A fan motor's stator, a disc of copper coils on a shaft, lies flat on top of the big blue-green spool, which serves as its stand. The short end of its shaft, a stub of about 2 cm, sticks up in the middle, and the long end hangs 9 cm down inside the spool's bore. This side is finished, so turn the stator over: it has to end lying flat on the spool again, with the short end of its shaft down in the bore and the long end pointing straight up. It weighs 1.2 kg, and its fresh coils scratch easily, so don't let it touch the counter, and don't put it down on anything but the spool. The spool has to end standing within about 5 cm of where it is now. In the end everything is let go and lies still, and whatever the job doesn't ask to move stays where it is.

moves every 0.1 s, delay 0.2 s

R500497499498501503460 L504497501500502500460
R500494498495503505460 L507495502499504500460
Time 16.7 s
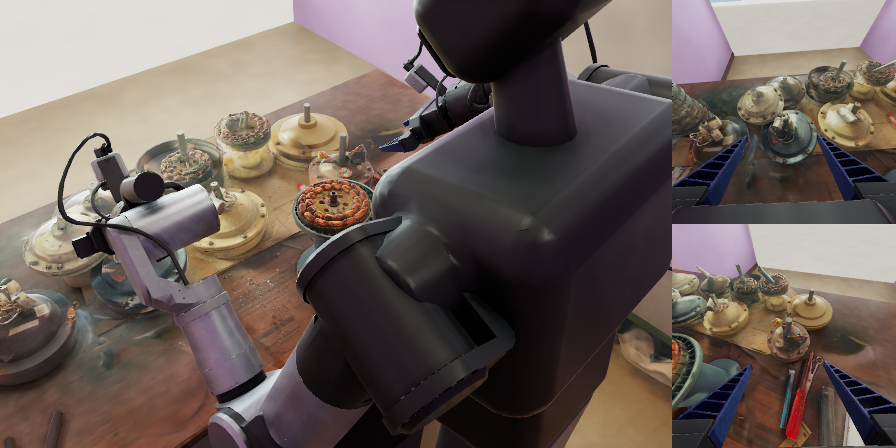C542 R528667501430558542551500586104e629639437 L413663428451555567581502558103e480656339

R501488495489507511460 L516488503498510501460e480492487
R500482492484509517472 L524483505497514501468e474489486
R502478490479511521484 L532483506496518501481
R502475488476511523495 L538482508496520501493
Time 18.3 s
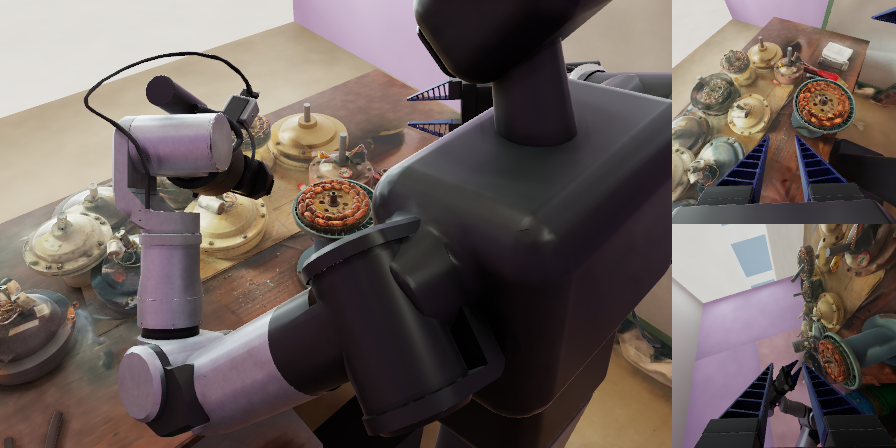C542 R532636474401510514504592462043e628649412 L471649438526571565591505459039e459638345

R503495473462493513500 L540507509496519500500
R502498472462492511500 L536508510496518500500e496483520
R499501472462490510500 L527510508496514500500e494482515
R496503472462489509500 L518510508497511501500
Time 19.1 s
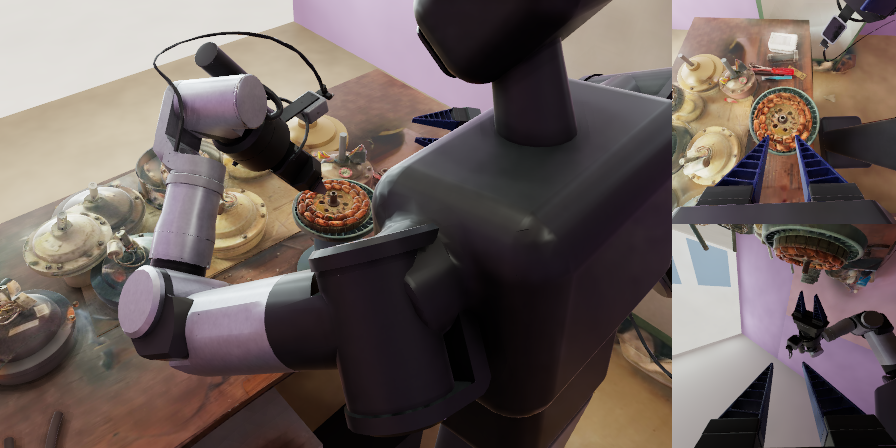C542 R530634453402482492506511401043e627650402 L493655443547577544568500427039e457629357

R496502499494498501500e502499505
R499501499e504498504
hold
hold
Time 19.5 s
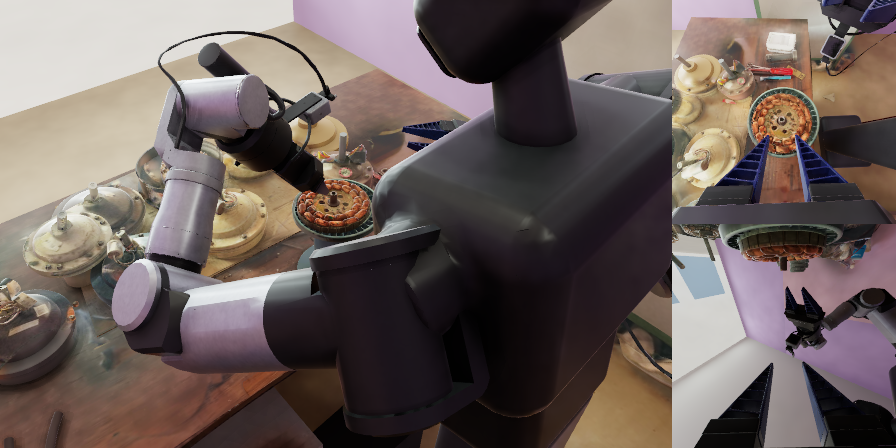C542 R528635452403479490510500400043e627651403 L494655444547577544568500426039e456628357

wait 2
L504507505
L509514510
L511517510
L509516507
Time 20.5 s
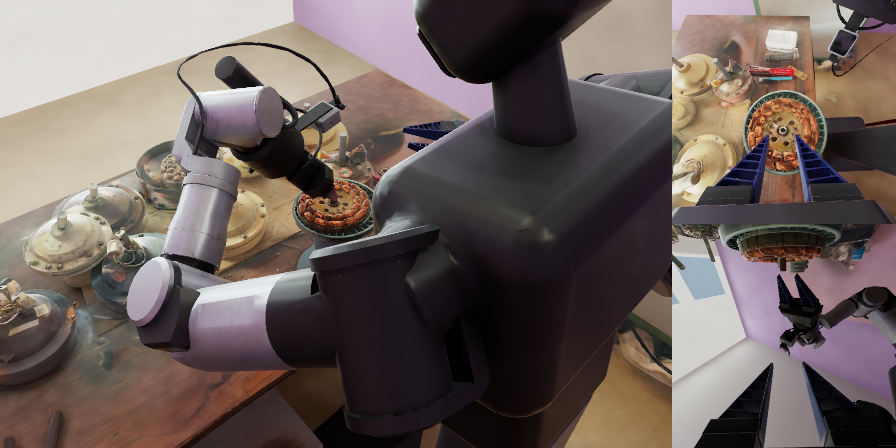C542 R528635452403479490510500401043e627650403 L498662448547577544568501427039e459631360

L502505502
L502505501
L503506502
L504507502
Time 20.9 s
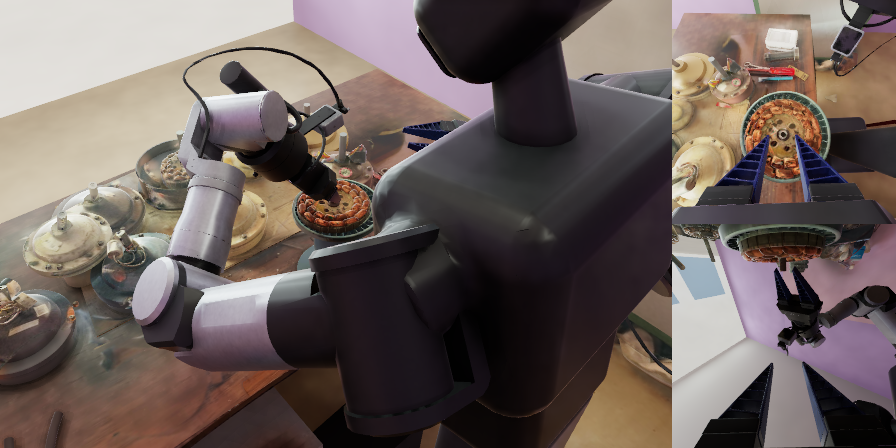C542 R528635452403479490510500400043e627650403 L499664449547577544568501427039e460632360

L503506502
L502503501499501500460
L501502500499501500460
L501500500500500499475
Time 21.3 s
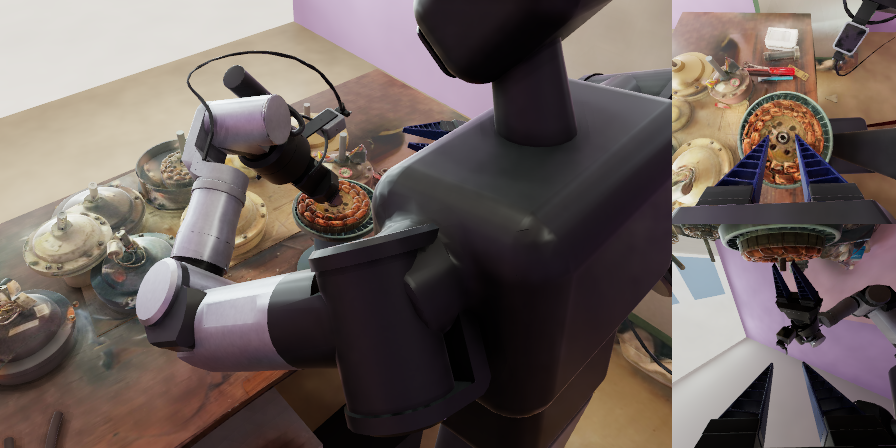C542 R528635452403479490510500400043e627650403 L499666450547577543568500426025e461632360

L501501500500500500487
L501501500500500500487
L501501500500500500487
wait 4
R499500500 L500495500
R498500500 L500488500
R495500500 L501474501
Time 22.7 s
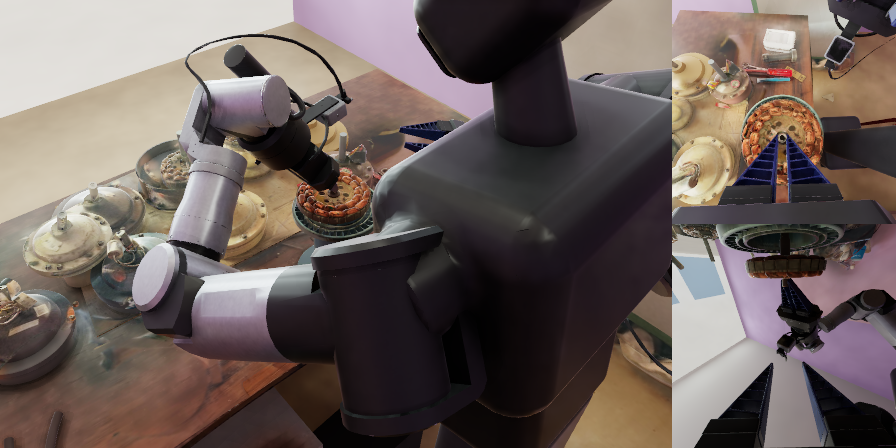C542 R526635452403480490510500400043e626651403 L500657449547577542568499426013e460627364

R491499499 L501458505
R491499499 L501459505
R490499499 L500458503e491470508
R491498498e500500506 L499460504e490469505
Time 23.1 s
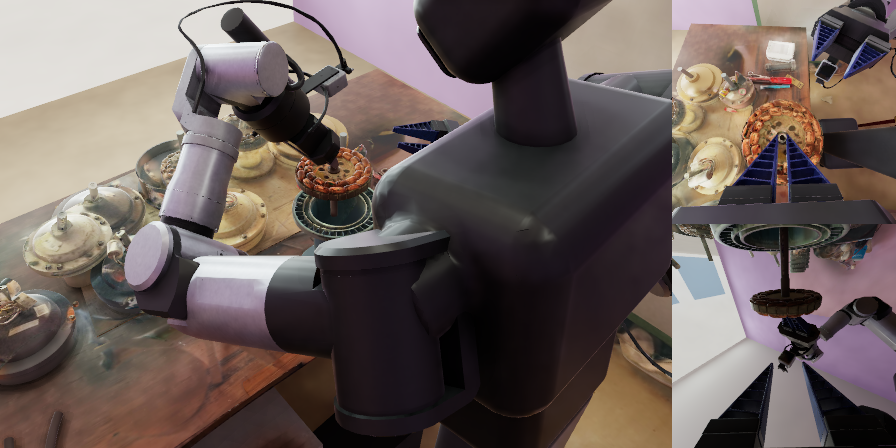C542 R523635452403480490510500400043e626651404 L500645449547578542568499426013e458620367

R491498498e500500506 L499465504
R492499498 L501470503
R493499499 L500471503
R495499499 L499474503e495478501
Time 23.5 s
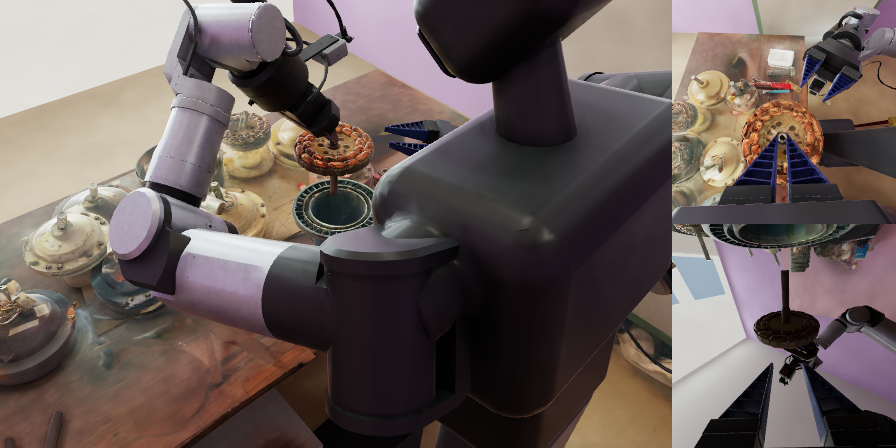C542 R519634451403479490510500400043e625652405 L500633449547578542567499426013e455611369

R496500499 L500478502e494479499
R497500500 L500484503
R497500500 L501486502
R497500500 L501486502
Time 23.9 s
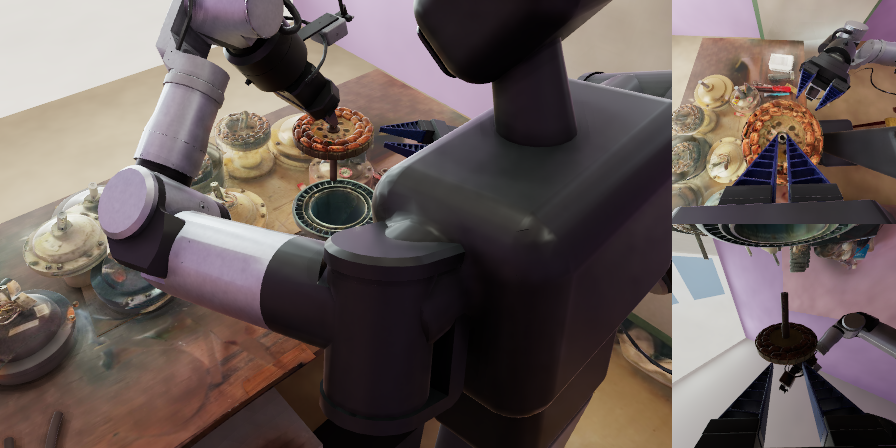C542 R518634451403479490510500401043e625652406 L500627449547577542568499426013e454605369

R497500500 L500485502
R497499500 L500485503e496484498
R498499500 L500484503e496483497
R498500499 L500487503
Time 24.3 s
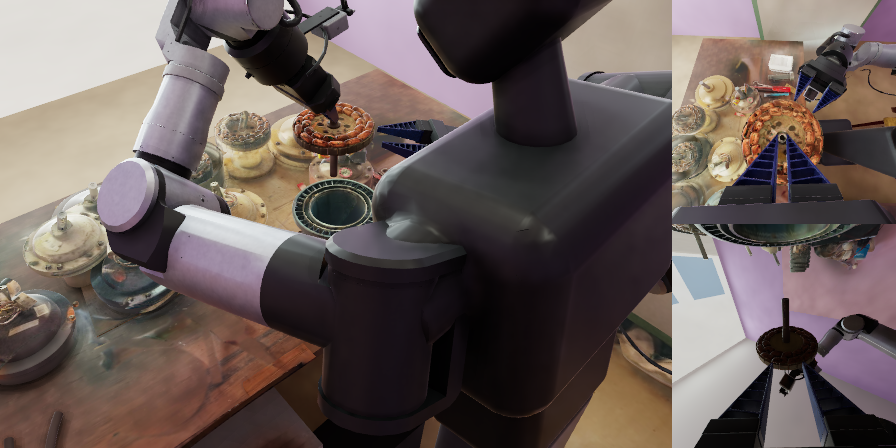C542 R517634451403480490510500400043e624652406 L500624449548577542567499426013e454603370

L501490502
L501491502
L501492502
L501492502
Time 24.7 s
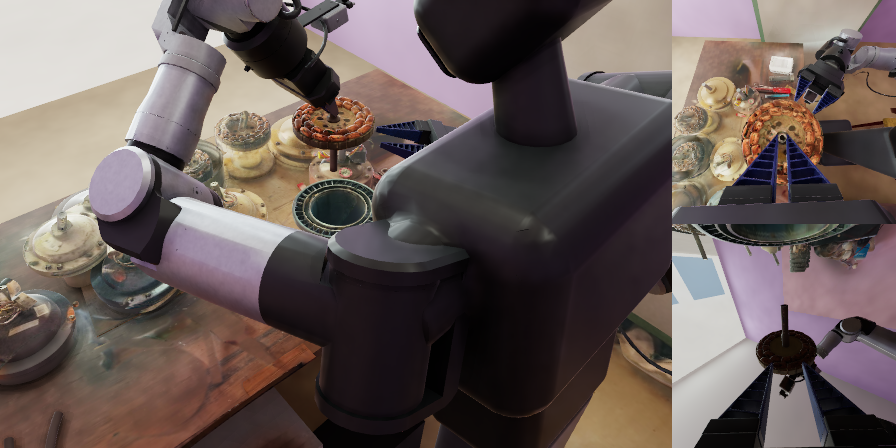C542 R516634451403479490510500400043e623653407 L499623450547577542568499426013e453600369

L501493502
L501493502
L501492501
L501492501
R494498500 L501493502
R488497499 L501493502
R479495497 L501493502
R472494497 L501493502
R472493496 L501493502e498491498
R476494496 L501493501e497491497
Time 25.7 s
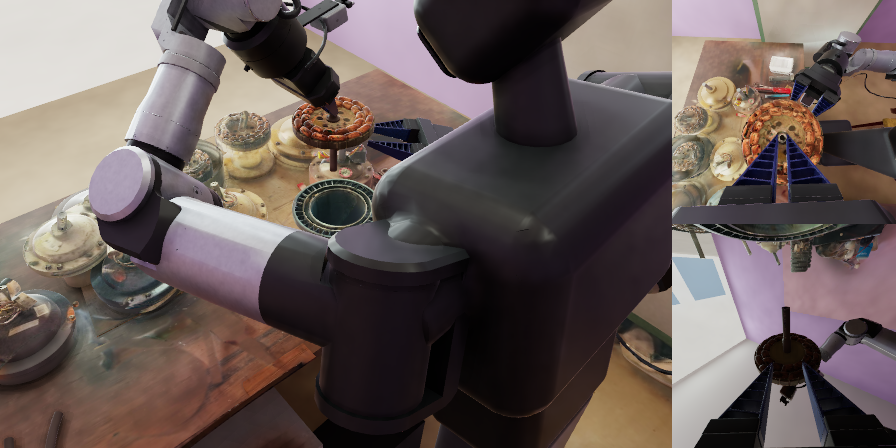C542 R508633450402480491510500400043e621654409 L500622450547577542568499426013e453600369

R482495497 L499497501
R485496498
R488497498 L501497501
R490498498 L501497501
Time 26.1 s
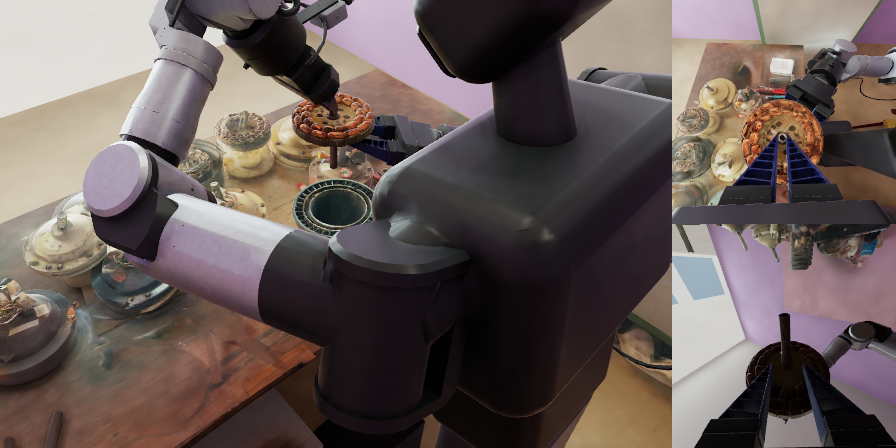C542 R500631449403480490510500400043e616656412 L499621450547577543568500426013e452598368

R491498499 L501498501
R494499500e499499508
R495499500e500499507
R494500499 Le499494498
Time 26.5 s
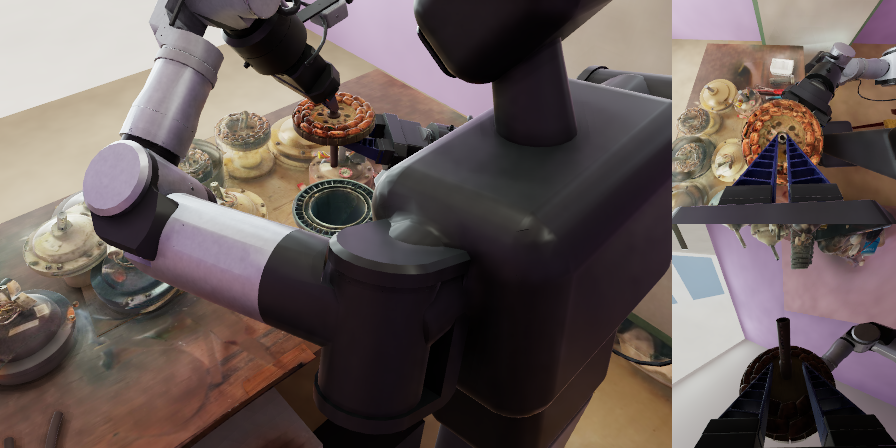C542 R497630449403479490510500400043e615656414 L500621450547577543568500426013e452598368

R495500499 Le498494498
R498500500500499500460
R500501500500500500460
R500501500500500500471
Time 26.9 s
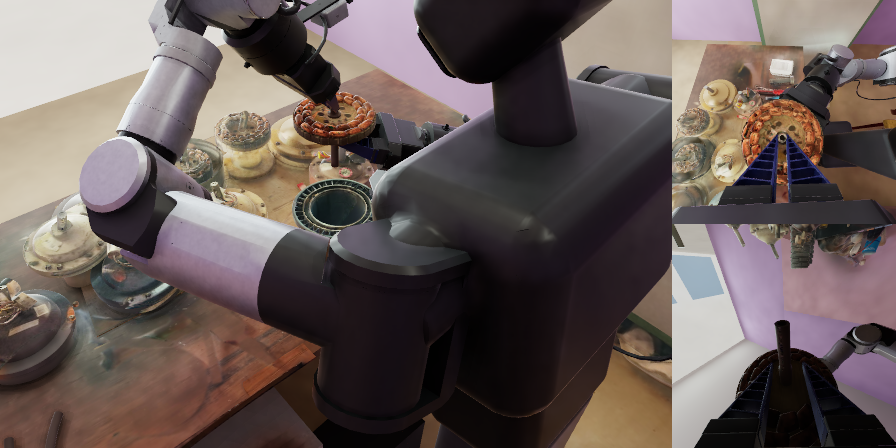C542 R495630449403479490510500401029e614656416 L500621450548577543568500426013e452597367

R500501499500499500485
R500501499500499500485
R501501499500500500485
L500501500
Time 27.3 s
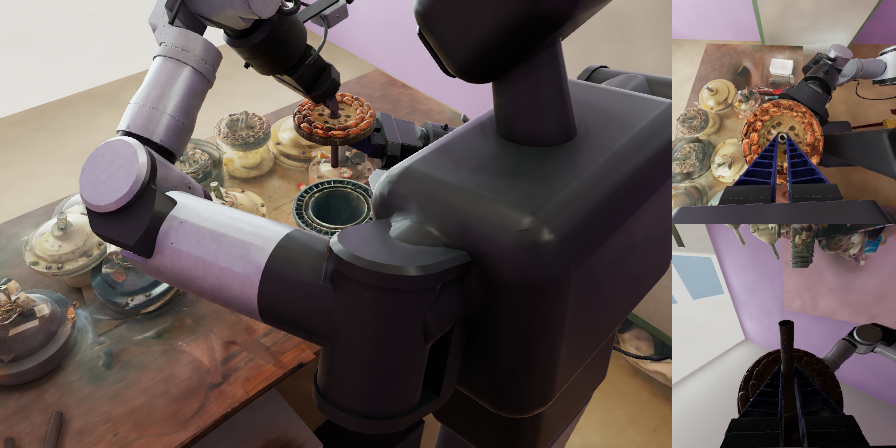C542 R495630449403479490510500401015e614656416 L500621450548577543568500426013e452597367

L500503500
L499503500
L499502500
L499502500
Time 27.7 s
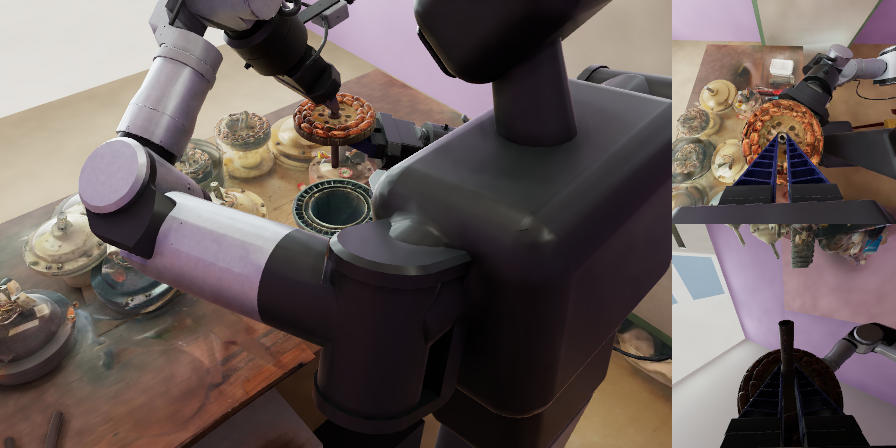C542 R495630449403479491510499400015e614656415 L500621450548576544567500426013e452597367

L499502500
L499502500
L499502500
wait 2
L499501500499500500518
L499501500499500500518
R500498499 L499503499499500501514
R500493500 L499507497
R500494500 L500507497
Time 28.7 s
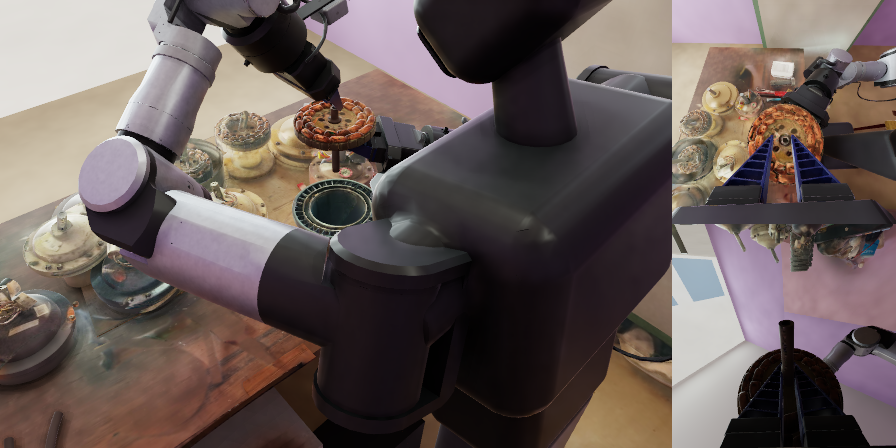C542 R495632449402480490510499401016e614656415 L500620451548576545568501426029e452596367

R500496500 L500507497
R500497501 L500507497
R500497501 L495501492498500500540
R500497501 L489494487498500500540
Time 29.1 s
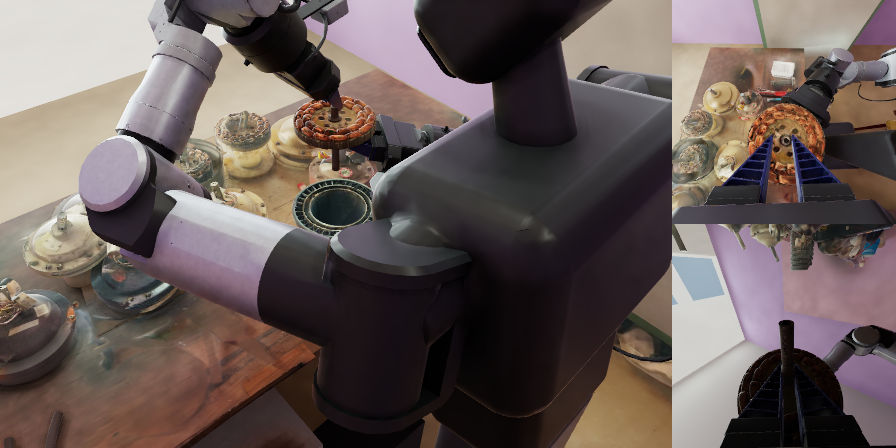C542 R495631449403480490510500400016e614656415 L500620451548576545568501426029e451596367

R500497501503500501490 L476485477498500500540
R500497501506500501490 L467482468499500501540
R500498501514500502490 L460488464499500501528
R500499501521500503490 L460496461498500500512
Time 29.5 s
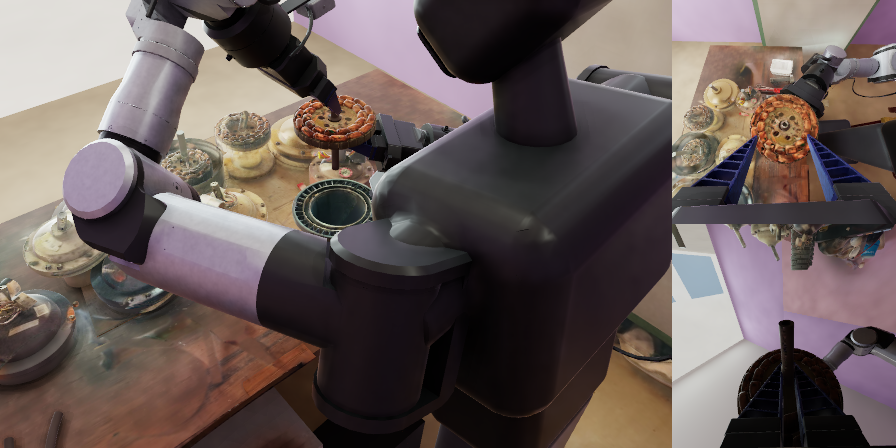C542 R495630448403480489510504401016e613657416 L491613443547576544568501426090e448594361

R500500502528500503490 L469502470
R501501503534500504490 L478505479e491496474
R501502503536500504490 L490506488e494494483
R501504504536501504490 L495506495
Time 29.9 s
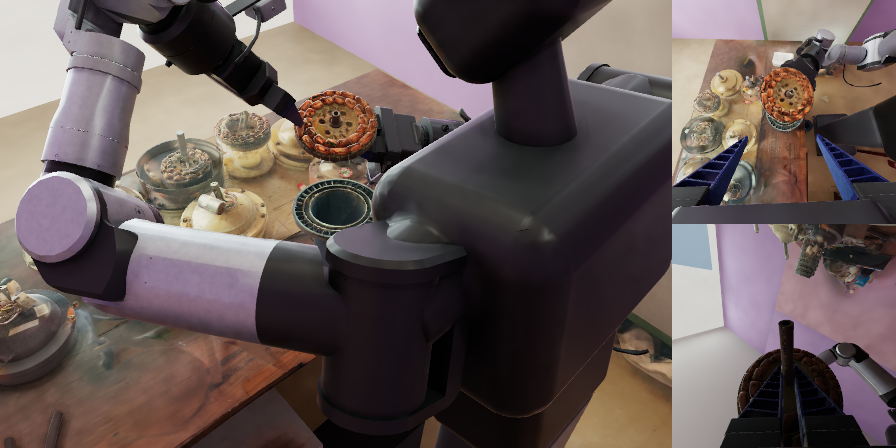C542 R495631448404481480510544411016e610657420 L479611431548576544567501426102e443593351

R501505503536501504490 L501504497
R501505503536501504490 L501504497
R500505503536500504490 L501504497
R500506504536500504490 L500504498e499494494
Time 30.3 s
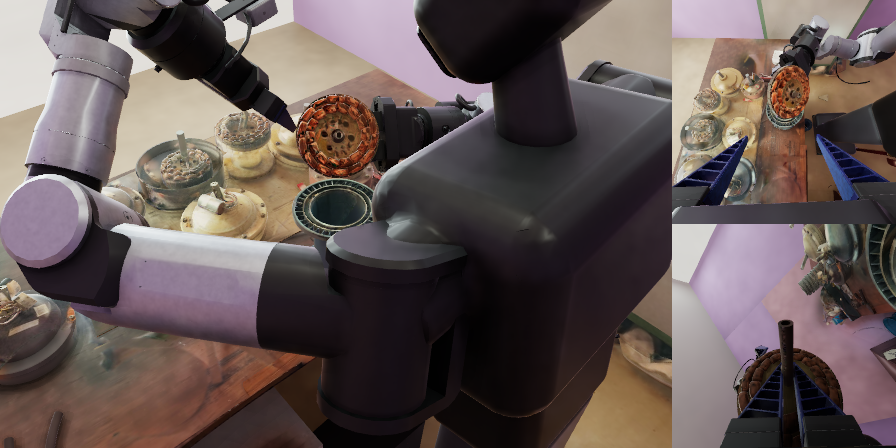C542 R496634448405489472506585447016e607656426 L478612430547576544568501427102e442591347

R500507504536501505490 L500504498e498492493
R501508504537501505490 L498505497
R501508503536501504490 L499505497
R501508503536501504490 L500505498
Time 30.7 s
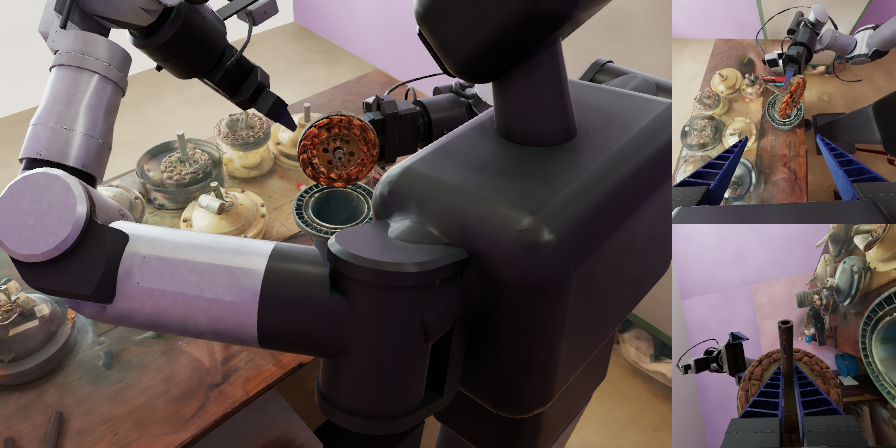C542 R496638448405500468500600500016e607655430 L478612430547576544568501426102e442589346

R501510502536500505490 L500505498
R501512503536500504490 L500505497
R500513503536501504490 L500505497
R500513502536501505490 L500505497
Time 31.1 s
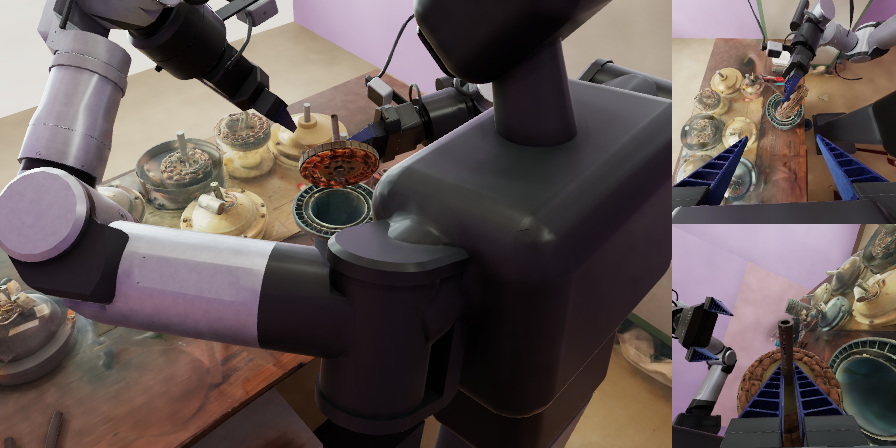C542 R496643449405512471494585552016e608654430 L478612431547576544568501427102e442589346

R500514502536501505490 L500504498e499495496
R500515502536501505490 L500504498e499495495
R500514501533501505490 L499503499
R500514501530501504490 L499503498
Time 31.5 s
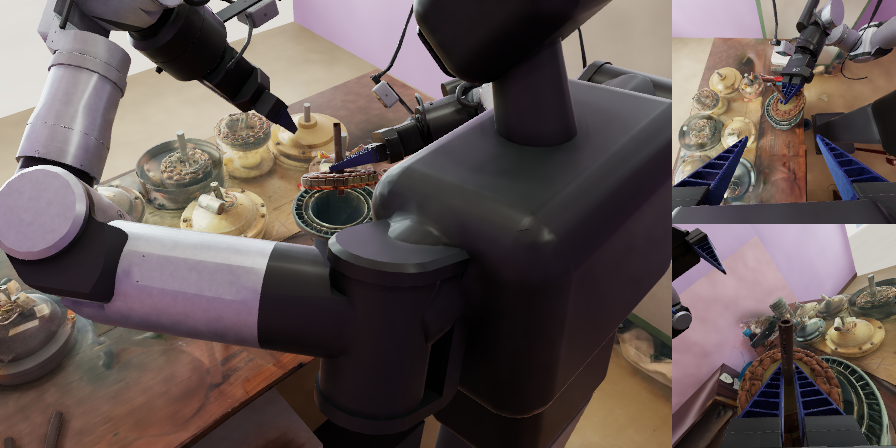C542 R497650449404520479490544589016e611655426 L478612430547576544568500426102e442588345

R499510501524501504490 L499502498
R499508501519501504490 L500503499
R499504502513501503490 L500503499
R499502502508501502490 L500503499
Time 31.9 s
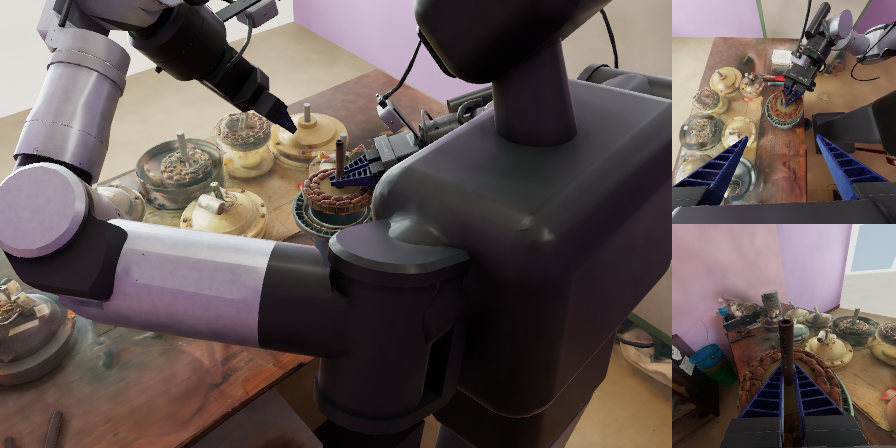C542 R497656449403521487488507599016e614655420 L478612430547576544568500426102e442588345

R499498502504501502490 L500503499
R499498502 L500503498
R499497502 L500502499
R499497502
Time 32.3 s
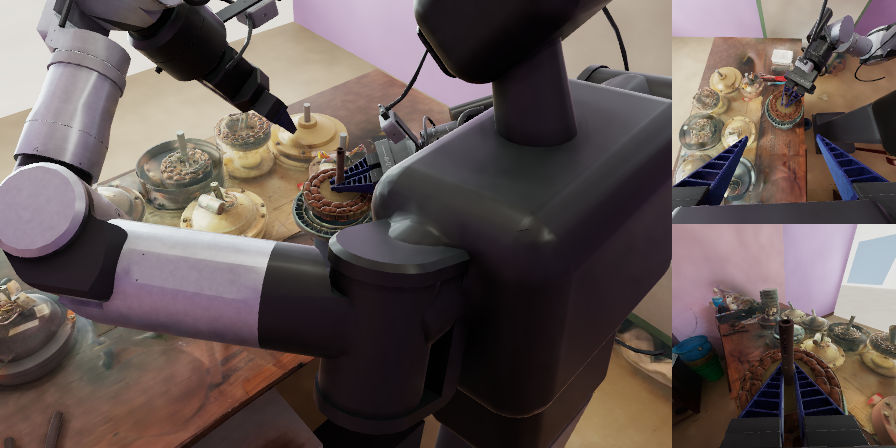C542 R497658449403522488488500599016e615656417 L478612430547577544568500426102e442588345

R499497503
R498496503
R498496503
R498496503
R499497503
R499497502
R499498501
R499498501
R499504502
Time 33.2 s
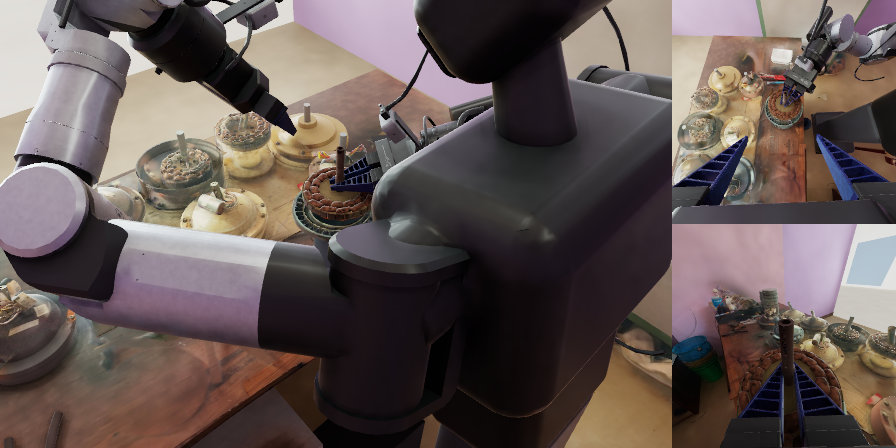C542 R497657449403521489488500599016e615656417 L478613430547577543568500426102e442588345

R499510502
R500509501
R500507501
R499506502
R499508502e505497503
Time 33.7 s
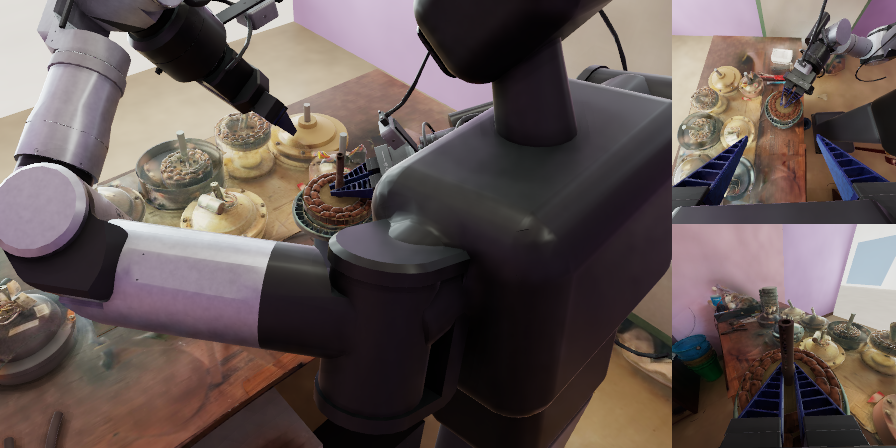C542 R497661449403521489488499599016e616656416 L478613430547577543568500426102e442588345

R499506501e507496504
R500504500
R500504500
R500505501
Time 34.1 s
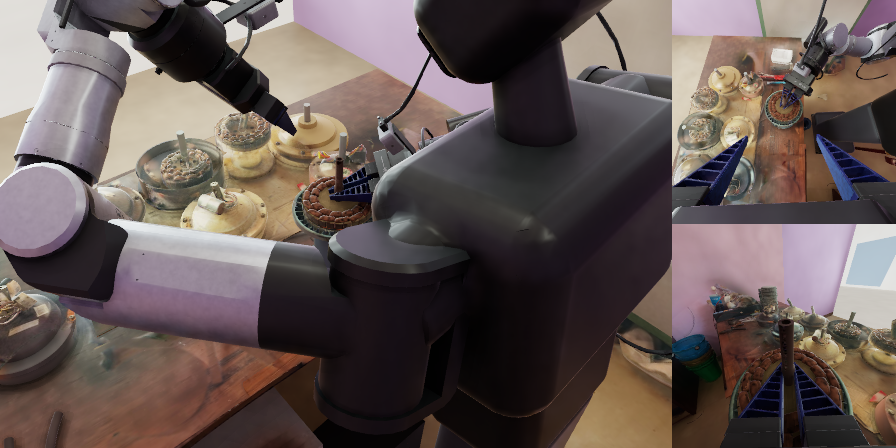C542 R497663449403521489489500599016e617655417 L478613430547577543568500426102e442588345

R500506501
R501506501e505497503
R501506501e505497504
R502506501
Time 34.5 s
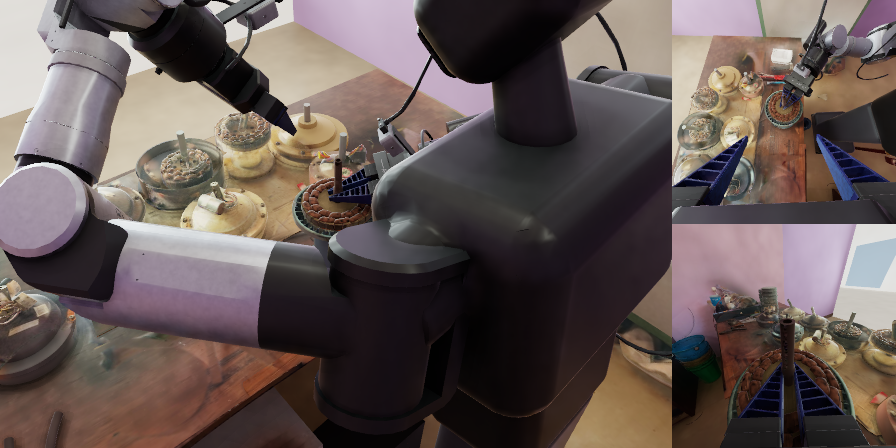C542 R496664450402519489489500599016e617655417 L478613430547577543568500426102e442588345

R502506501
R502506501
R502506501
R502506501
R502505501
R502505501
R502502501
R502500501
R501500500500500498522
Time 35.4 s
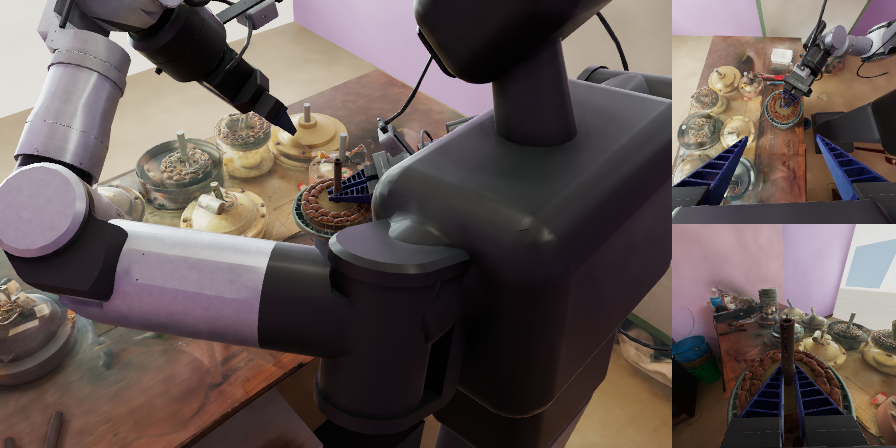C542 R496664450402519489489500599016e618654418 L478613430547577543568500426102e442588345

R501500500500500499522
R501500500500500500518
hold
hold
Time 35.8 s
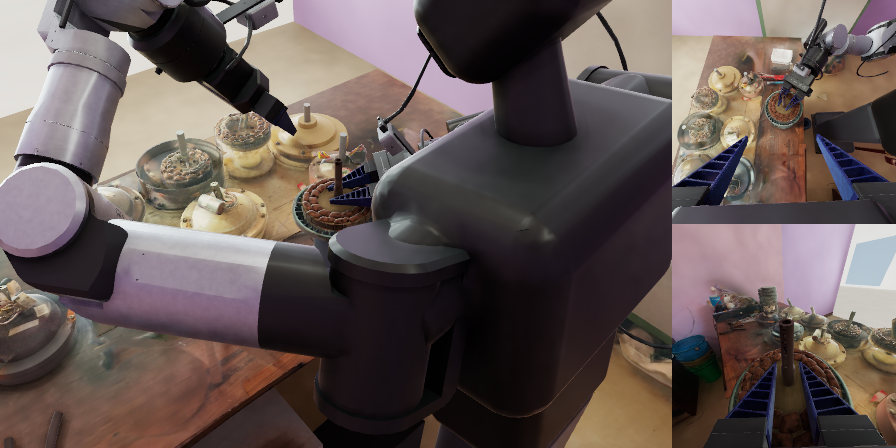C542 R496663450403520489489500599036e618654418 L478613430547577543568500426102e442588345

hold
hold
R506498501500500500525
R512496501500500500525
R523491503501500499514e522487501
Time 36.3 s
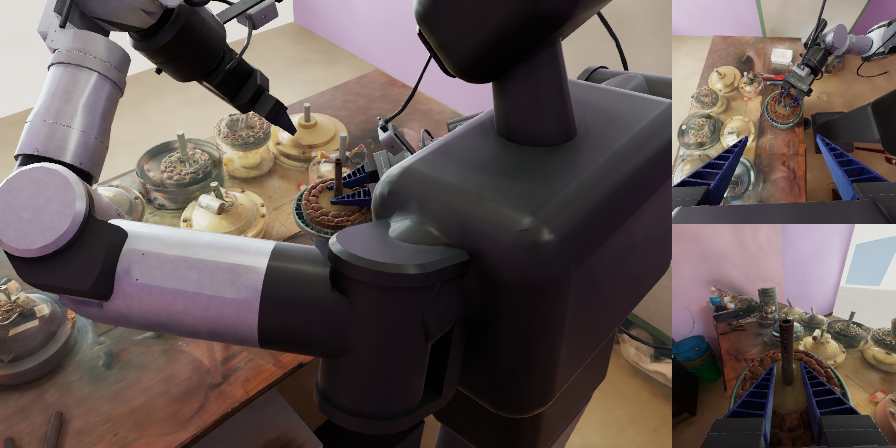C542 R497663450403520489489501599047e620653418 L478613430547577543568500426102e442588345

R528489503e526485500
R521492503
R518494501
R517493501
